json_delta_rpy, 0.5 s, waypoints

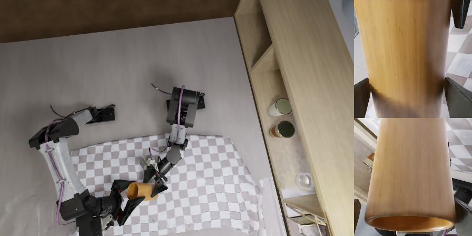R 391 -17 147, 7 70 -71, -64 -51 -57, 87. L 393 23 96, 59 -81 4, -66 -51 -55, 71. Camera 284 163 907, -22 3 -97, 13 99 0

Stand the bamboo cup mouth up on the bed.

{"right": {"position": {"x": 0.9, "y": -0.2, "z": -9.8}, "rotation": {"roll": -1.2, "pitch": 1.1, "yaw": -0.1}}, "left": {"position": {"x": 0.0, "y": 0.0, "z": 1.6}, "rotation": {"roll": -0.1, "pitch": -0.2, "yaw": 0.1}, "grip": 0.34}}
